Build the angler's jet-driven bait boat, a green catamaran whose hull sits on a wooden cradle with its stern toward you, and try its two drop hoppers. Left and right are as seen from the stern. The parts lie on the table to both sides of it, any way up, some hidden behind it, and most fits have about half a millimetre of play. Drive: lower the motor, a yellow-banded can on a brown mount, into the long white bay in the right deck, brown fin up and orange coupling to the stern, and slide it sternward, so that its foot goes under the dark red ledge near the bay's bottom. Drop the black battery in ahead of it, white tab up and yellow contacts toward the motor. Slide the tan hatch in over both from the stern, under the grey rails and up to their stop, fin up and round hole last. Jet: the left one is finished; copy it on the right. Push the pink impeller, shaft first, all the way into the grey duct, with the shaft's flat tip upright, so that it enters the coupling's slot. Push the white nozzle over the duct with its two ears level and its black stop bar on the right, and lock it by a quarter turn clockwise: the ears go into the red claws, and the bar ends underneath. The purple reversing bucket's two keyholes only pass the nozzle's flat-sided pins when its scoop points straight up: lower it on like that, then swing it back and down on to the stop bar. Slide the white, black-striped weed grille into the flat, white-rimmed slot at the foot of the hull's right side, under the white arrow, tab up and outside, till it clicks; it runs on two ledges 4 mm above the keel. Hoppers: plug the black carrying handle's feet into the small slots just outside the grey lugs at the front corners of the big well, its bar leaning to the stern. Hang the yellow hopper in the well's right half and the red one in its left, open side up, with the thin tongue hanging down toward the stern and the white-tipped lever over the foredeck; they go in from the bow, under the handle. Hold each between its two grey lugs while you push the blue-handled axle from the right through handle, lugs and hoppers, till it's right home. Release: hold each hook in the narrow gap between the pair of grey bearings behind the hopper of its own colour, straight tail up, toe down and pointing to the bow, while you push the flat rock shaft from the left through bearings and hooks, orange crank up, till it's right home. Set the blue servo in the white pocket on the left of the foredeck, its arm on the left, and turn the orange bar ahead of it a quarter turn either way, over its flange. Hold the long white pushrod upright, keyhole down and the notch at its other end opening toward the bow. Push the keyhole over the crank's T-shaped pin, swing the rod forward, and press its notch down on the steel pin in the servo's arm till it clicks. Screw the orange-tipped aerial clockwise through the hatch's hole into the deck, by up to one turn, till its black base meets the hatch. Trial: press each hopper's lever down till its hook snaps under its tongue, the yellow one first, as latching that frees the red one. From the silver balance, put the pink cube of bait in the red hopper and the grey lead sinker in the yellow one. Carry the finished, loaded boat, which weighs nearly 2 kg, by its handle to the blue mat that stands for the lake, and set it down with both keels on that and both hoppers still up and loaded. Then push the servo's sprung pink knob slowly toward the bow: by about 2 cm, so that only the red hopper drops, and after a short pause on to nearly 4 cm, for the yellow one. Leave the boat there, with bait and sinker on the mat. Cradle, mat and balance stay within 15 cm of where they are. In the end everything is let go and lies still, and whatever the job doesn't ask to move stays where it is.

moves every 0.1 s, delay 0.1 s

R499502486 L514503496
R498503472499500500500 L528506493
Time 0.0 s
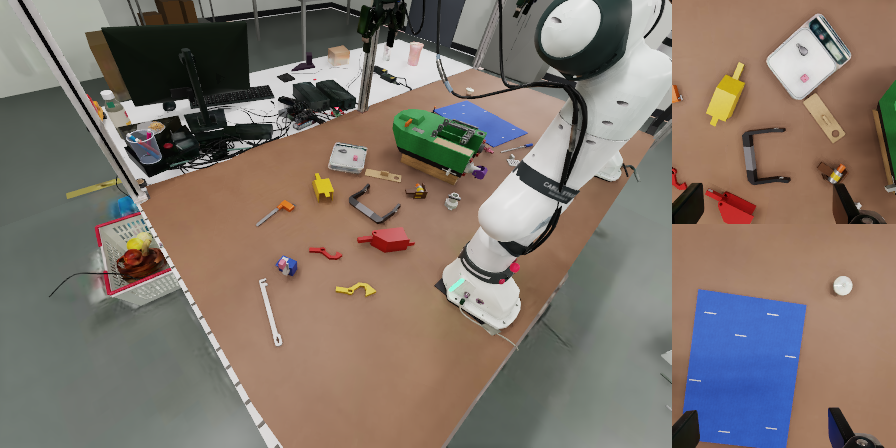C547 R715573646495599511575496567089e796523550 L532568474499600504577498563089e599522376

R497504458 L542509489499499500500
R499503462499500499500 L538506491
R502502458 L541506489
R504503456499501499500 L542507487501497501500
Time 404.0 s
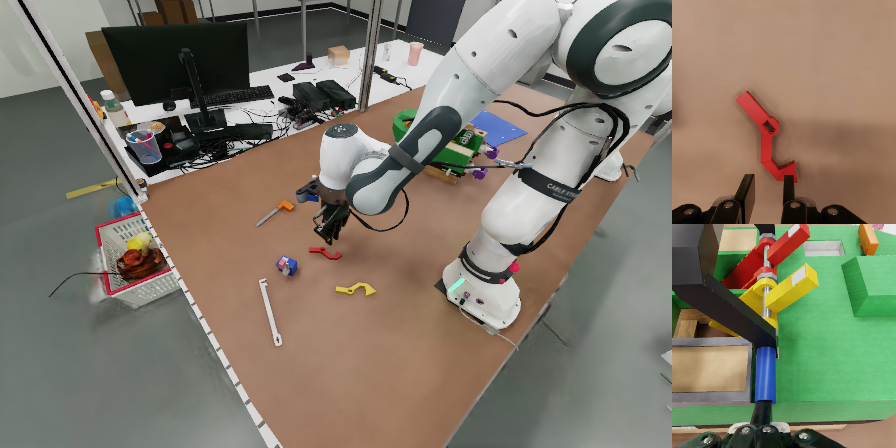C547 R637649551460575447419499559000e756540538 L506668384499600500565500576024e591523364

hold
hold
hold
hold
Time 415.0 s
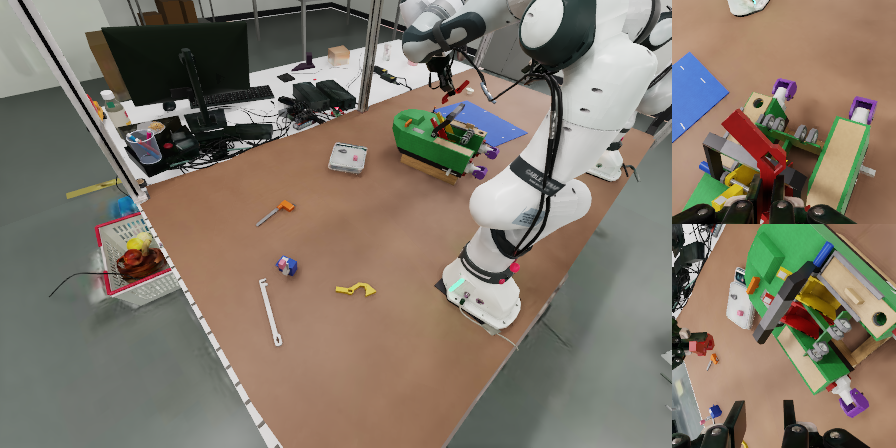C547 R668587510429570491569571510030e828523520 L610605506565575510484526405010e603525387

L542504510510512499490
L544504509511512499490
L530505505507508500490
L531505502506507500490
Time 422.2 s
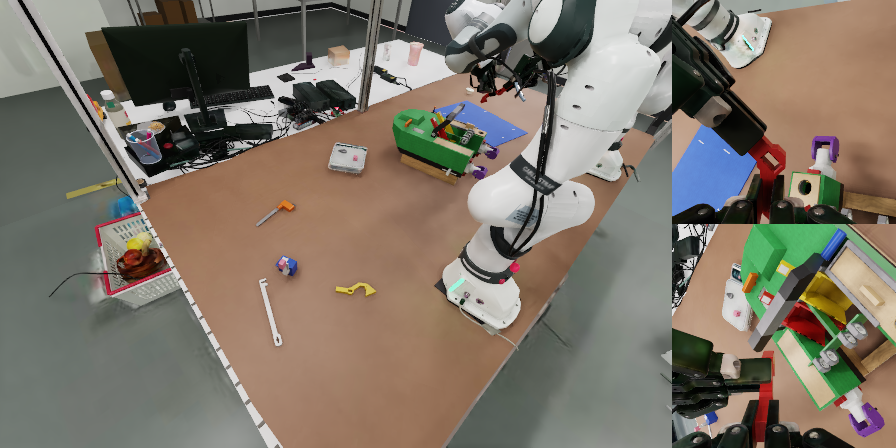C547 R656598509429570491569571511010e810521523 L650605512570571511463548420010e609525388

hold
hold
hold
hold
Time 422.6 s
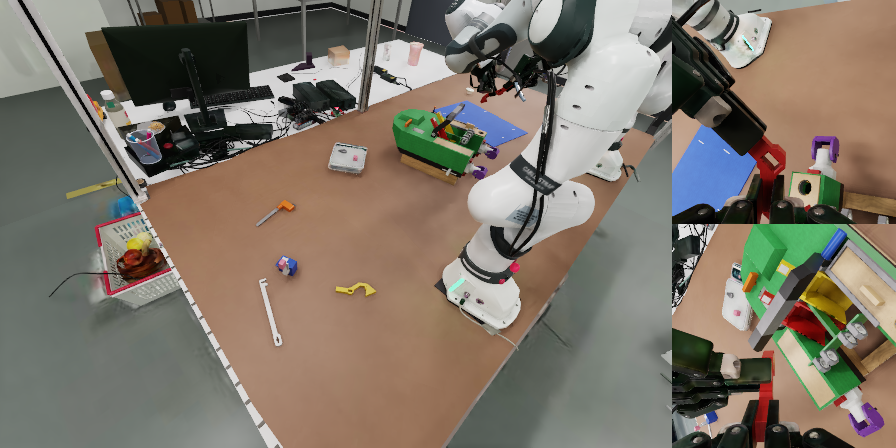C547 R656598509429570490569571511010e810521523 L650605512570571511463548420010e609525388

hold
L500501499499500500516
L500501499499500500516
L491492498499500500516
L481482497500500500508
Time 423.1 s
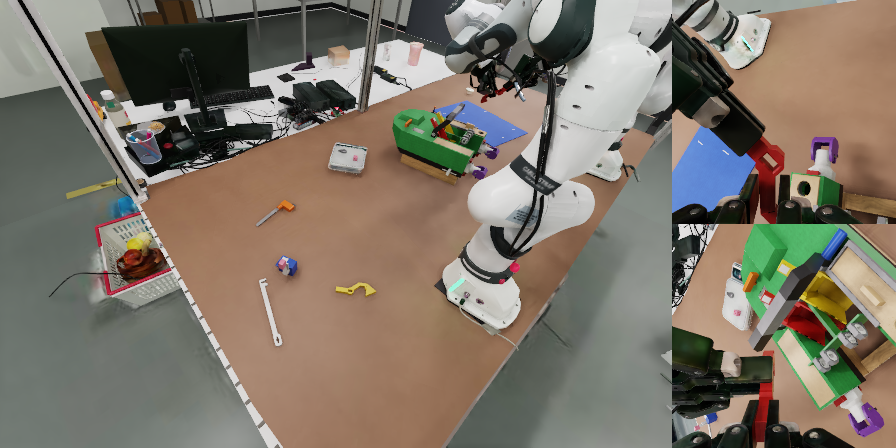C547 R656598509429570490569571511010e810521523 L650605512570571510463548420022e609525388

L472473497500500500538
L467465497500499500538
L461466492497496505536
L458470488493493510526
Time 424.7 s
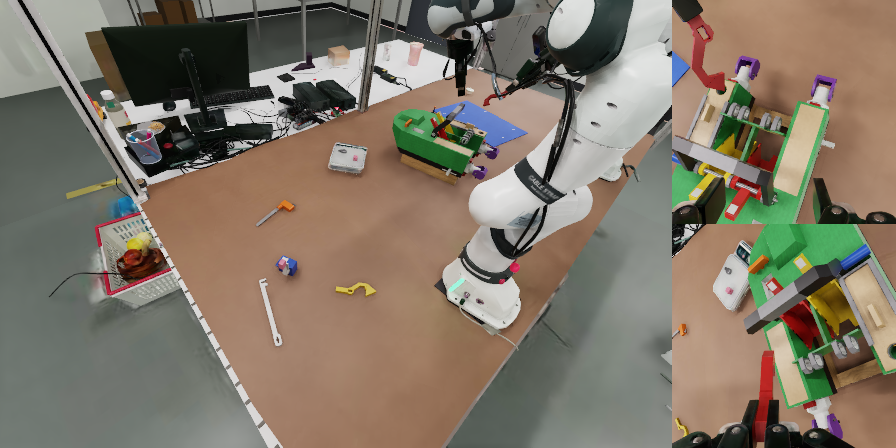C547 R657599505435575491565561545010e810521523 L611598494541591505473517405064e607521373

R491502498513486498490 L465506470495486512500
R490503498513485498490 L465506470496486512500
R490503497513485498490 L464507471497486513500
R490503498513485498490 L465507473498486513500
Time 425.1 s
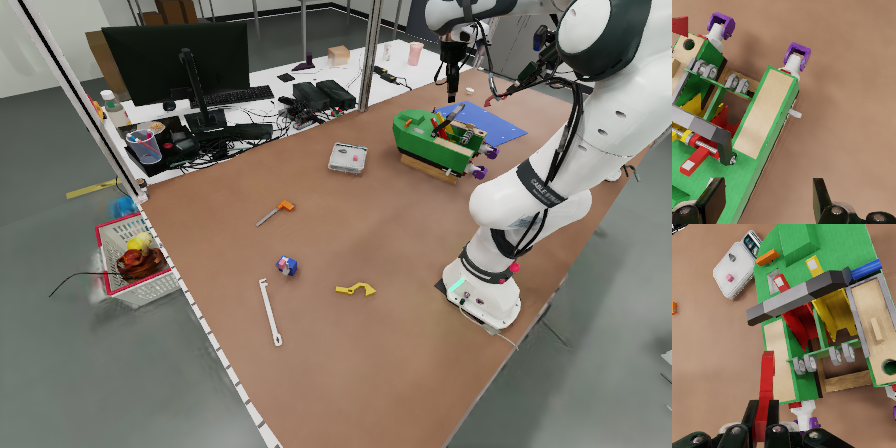C547 R658600504437578492558553561010e810521523 L600601486529596501482507402064e607521367

R490503498513485498490 L464508474499485513500
R490503498513485498490 L464509474499485513500
R490502498512485498490 L465509475500485513500
R490502497511485498490 L467508476501486513500
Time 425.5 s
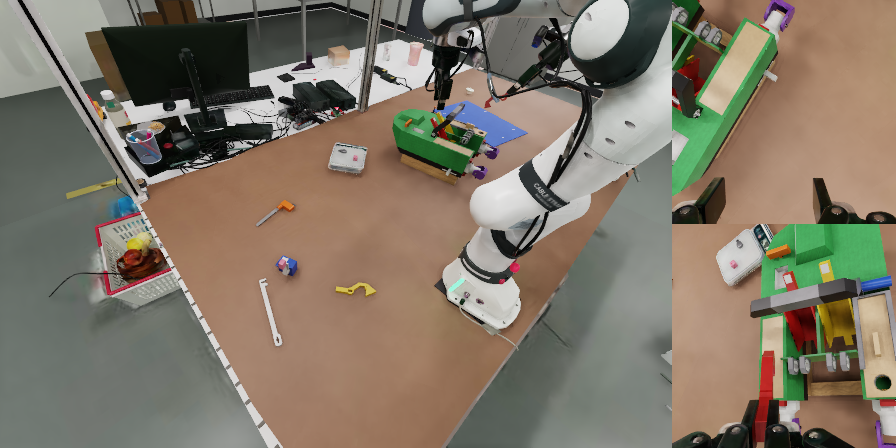C547 R658600503440580493550544575010e808521524 L588604477517598499493500400064e608520362

R490502497510486499490 L471506479501487513500
R490502497509487499490 L476504482502489512500
R490503498508489499490 L480502486502490510500
R490502498507491499490 L485501490502491508500
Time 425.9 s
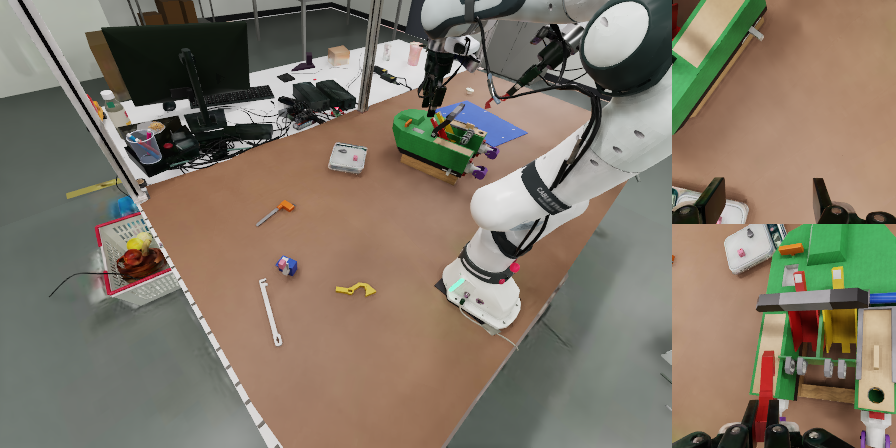C547 R657600502442581493540536584010e807521524 L579607470507600498503498400064e609520357

R491503497510487498490 L491500495503493506500
R491503495512483498490 L496499499503495504500
R491503494514479497490 L499498502503475504500
R490504494515478497490 L500497503503454504500
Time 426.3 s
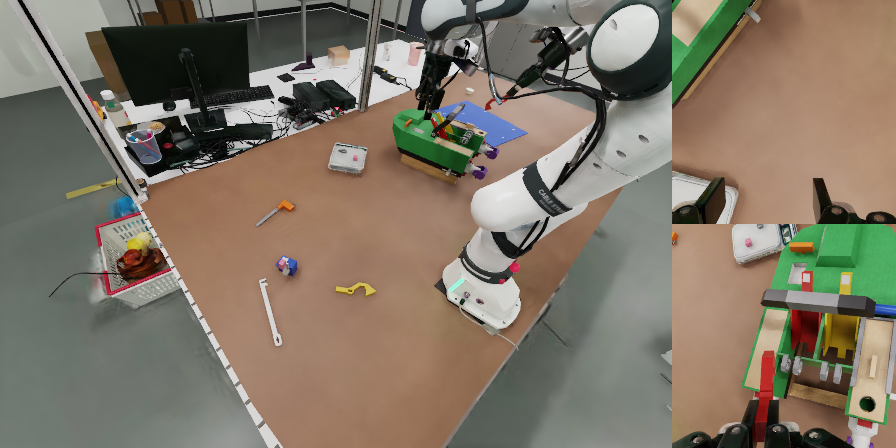C547 R658601501445583494530527592010e806521524 L576608467503600497510497401064e610521355

R490504495516477497490 L500497503502439504500
R489505495516476497490 L501497503502432503500
R489505495515476496490 L501497503503428502500
R489505495515475496490 L502497504503426502500
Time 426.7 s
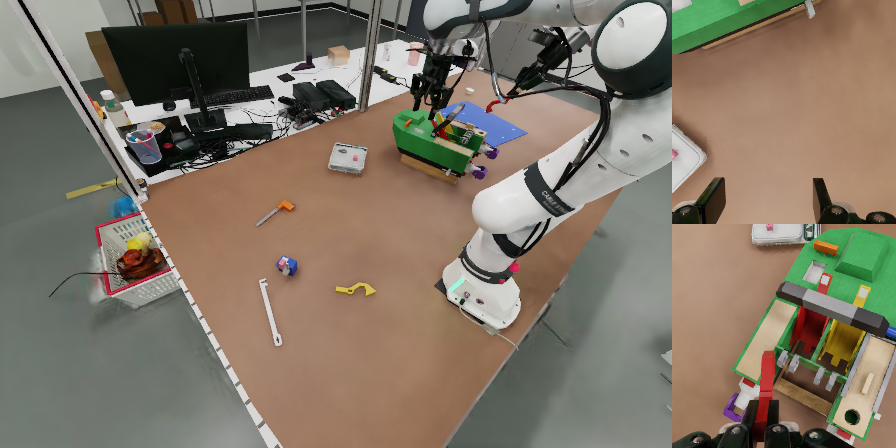C547 R658602500449586495509512599010e804521525 L575608467501600497562498421064e612521355

R489505495514475496490 L504497504503426501500
R488505495514475497490 L505497505503425501500
R488505495514475497490 L505496505503425500500
R489506495514475497490 L505496505503425500500
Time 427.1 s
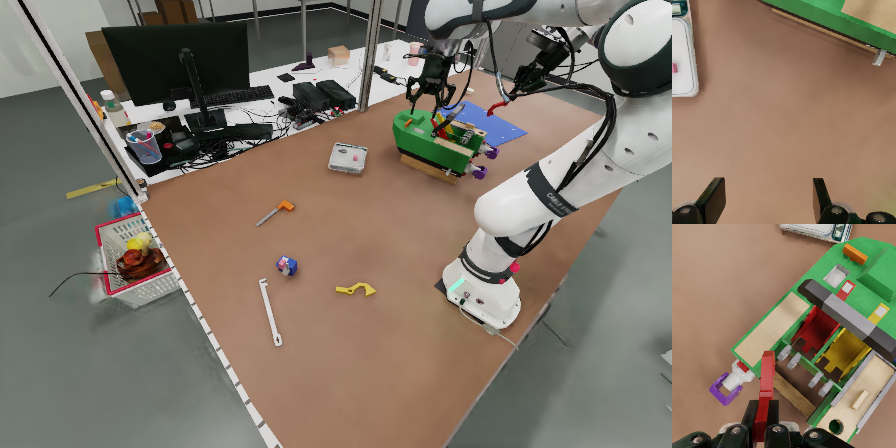C547 R658603498454589495485498599010e801521526 L575608467499600498599500484064e615521356

R489505497510482498490 L504496505503447500500
R489503498506489499490 L504495506503468500500
R489502500504494500490 L505495506503484500500
R489502501503497500490 L505494506503491499500
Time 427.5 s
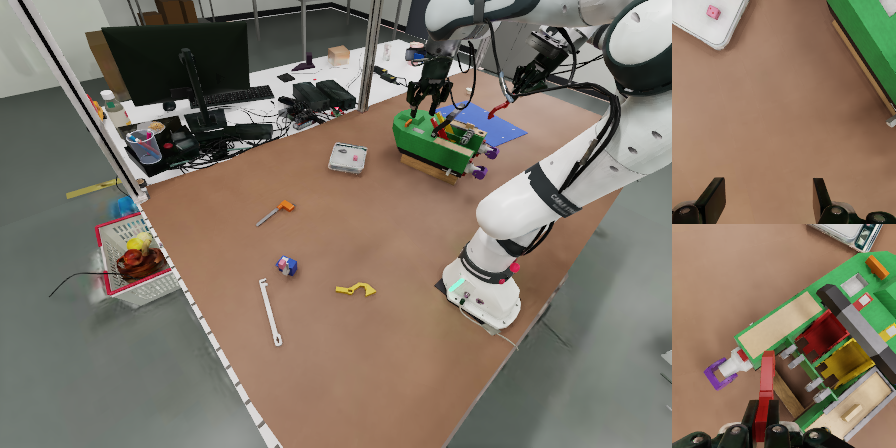C547 R658604497457590495469490594010e799521527 L574609466499600498595502533064e616521357

R490502501502498500490 L505494506503494499500
R490502500 L505494506503495499500
R491502500 L504495505502497500500
R493501500 L503496505
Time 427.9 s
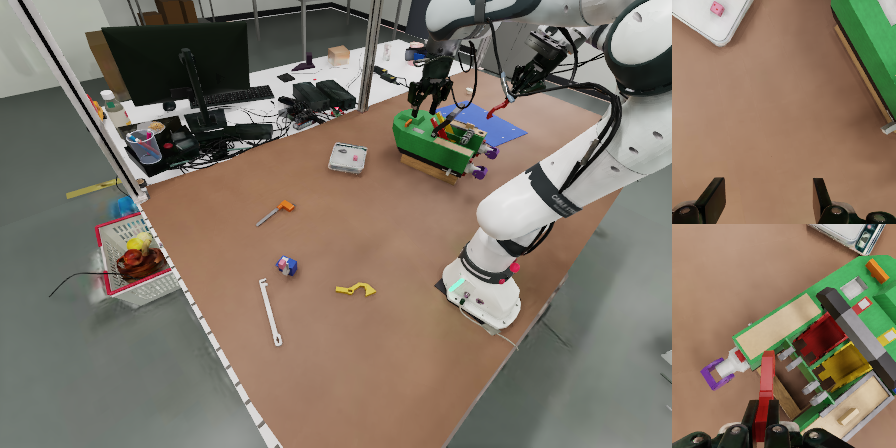C547 R657604497457590496467489594010e798521527 L575608467500600499593501538064e617521357

R496500500 L501498504
L500499502
hold
R502499500
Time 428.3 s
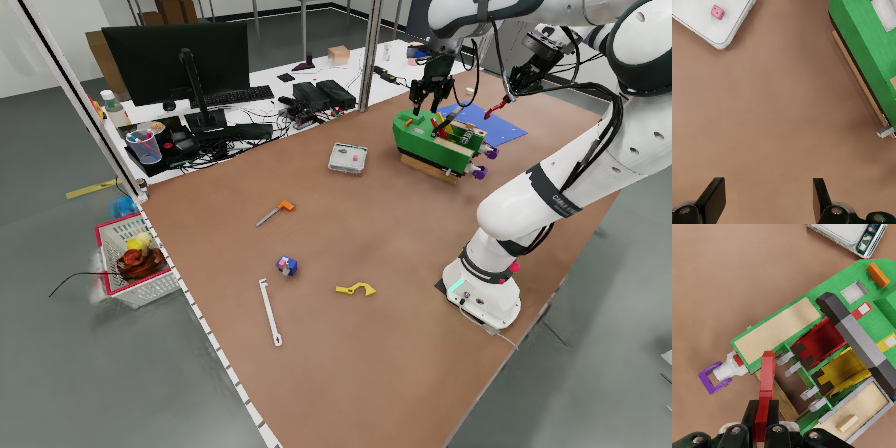C547 R655604497457590496466488593010e795522527 L576607468500600500592500539064e617521357

R502499500
R502500501
R502500501
R502500501
R502500501
R502500501
R502500501
R502501499504493499490 L500501501500479500500
R502502498507486498490 L500501501500458500500
R501503496510479497490 L500501500500441500500
R499503496511476496490 L499501500500433500500
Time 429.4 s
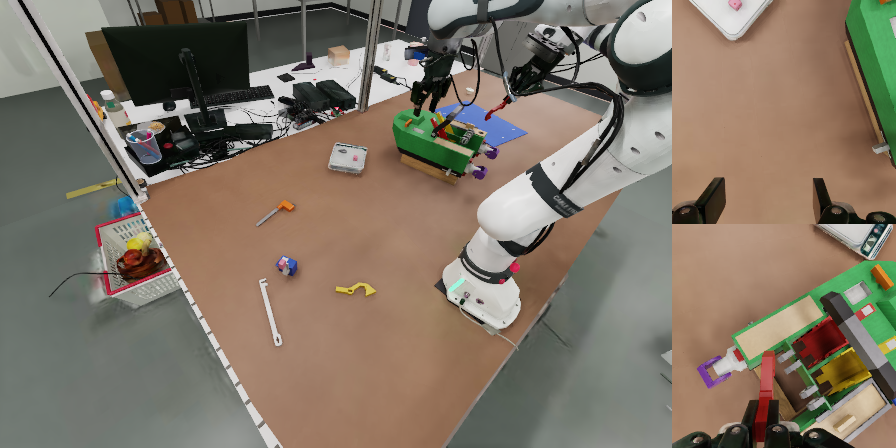C547 R656605497459591497460485590010e795522527 L576607468500600500580500560064e618521357

R497504495511475496490 L499500500500451500500
R494506494510474496490 L499499500500471500500
R492507494509475496490 L487504497500481501500
R492508494508476496490 L474510493500482501500
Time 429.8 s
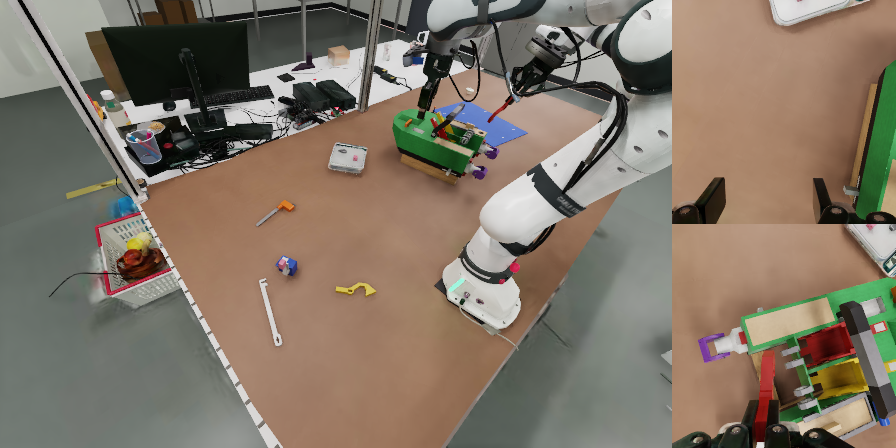C547 R657606496463593498439477576010e794522527 L575608467500600500544500590064e619521358

R492507494507480496490 L468514491499484502500
R492506494506481496490 L462519489499485502500
R492506494506481497490 L459522488498486502500
R491506494505481497490 L457523487498487502500
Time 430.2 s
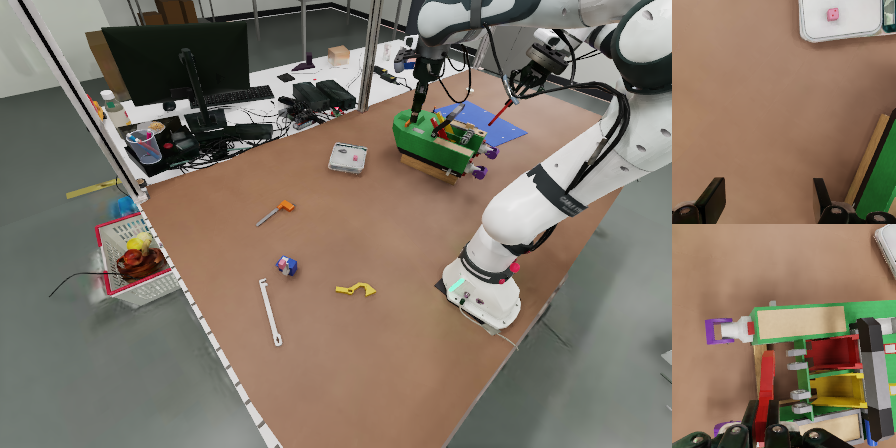C547 R657607495467594499425474561010e792522528 L567611465500600500527500596064e618521360

R492507495505481497490 L455523486498487503500
R492507495505481496490 L453523485498487503500
R492507495505481496490 L454522485498488503500
R492507494505481496490 L454522485498488503500
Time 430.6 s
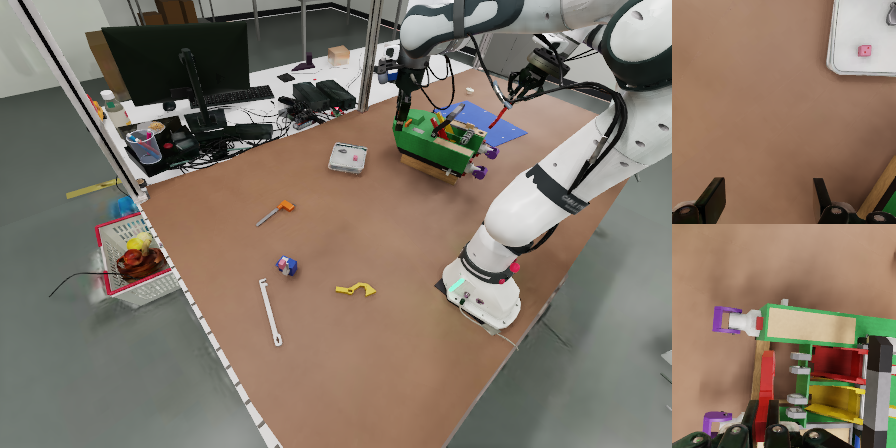C547 R657609495469595499416473547010e790523528 L556616462499600499514501599064e616521362

R491507494505480497490 L454522485498488503500
R491507494505480497490 L455522486498488503500
R492508494504480497490 L455522486498489503500
R492508494504480496490 L455522486497489503500
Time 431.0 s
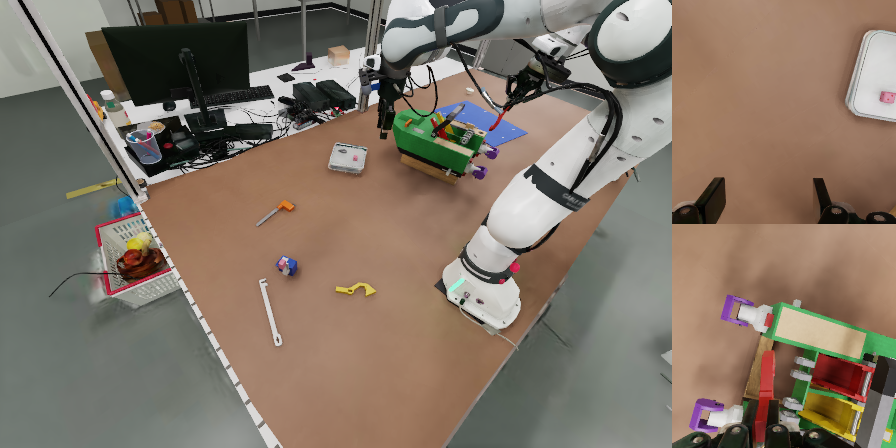C547 R657611494473596500408474528010e787524528 L542622458498600498497501600064e611521366

R492508494504481496490 L455522487497489503500
R491509494504481496490 L454521488497489503500
R491509493504480496490 L453521489498489503500
R491509493503481496490 L453521489498489503500
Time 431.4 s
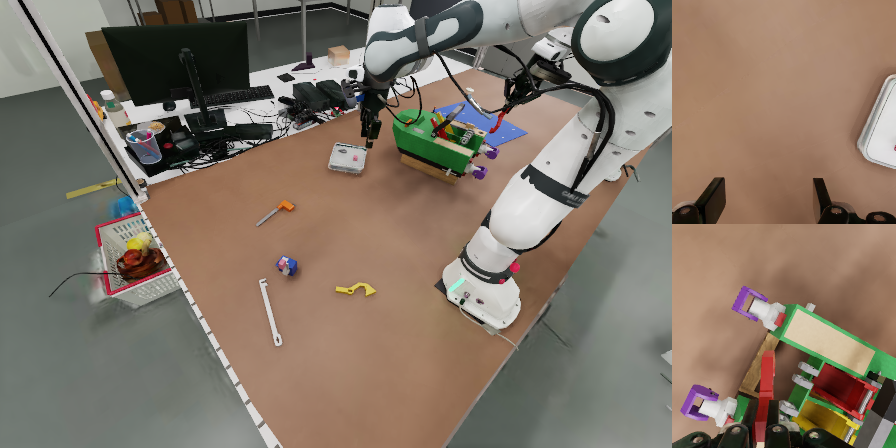C547 R657613494477597501403477510010e784524529 L530628453497600497484502599064e605521369

R491510493503480496490 L452522489498489502500
R491510494503480497490 L452522488497488502500
R491510494503480497490 L453522489497489502500
R491511493502480496490 L452523489497489503500
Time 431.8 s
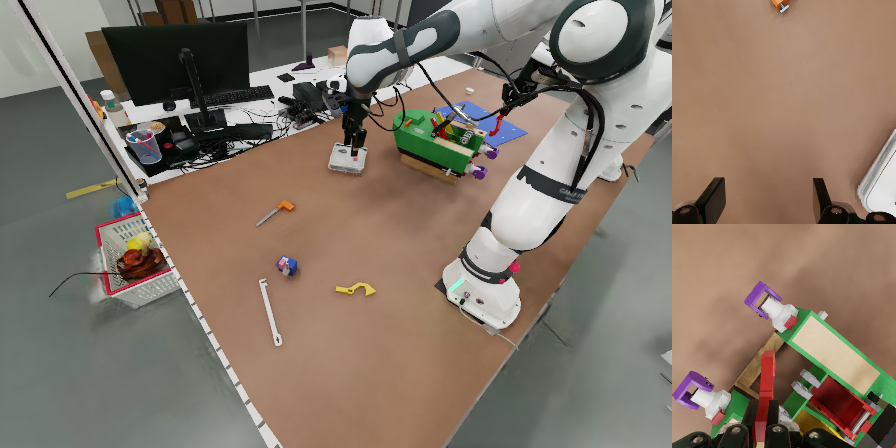C547 R656615494480598501402480491010e781525529 L517634449496600496470502595064e598522373

R491511493502480496490 L452524490498489503500
R491511493502481496490 L453523490498489503500
R491512493502480496490 L453524489497489503500
R491513493502480496490 L452525488497488503500
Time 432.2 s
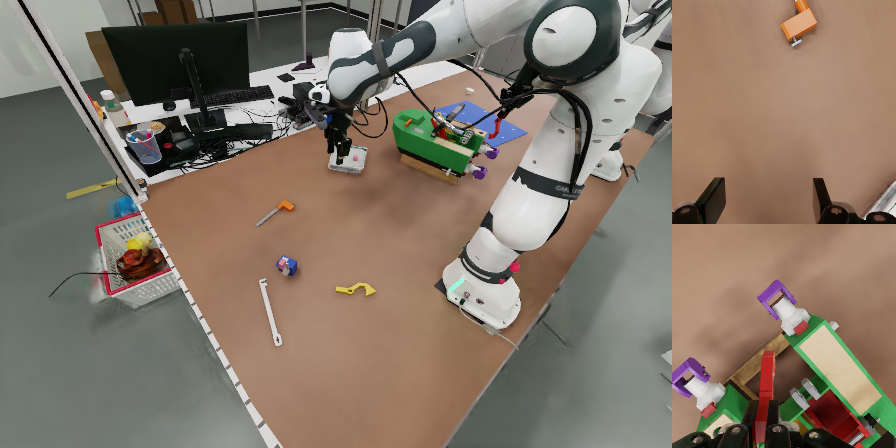C547 R656618494483599502405485473010e778527529 L505640446495600496457502590064e590524377

R491513493501480496490 L453525489497489503500
R490514493501480496490 L453527489497488503500
R490514493501480496490 L453528488497488503500
R490515493501480496490 L454528489497488503500
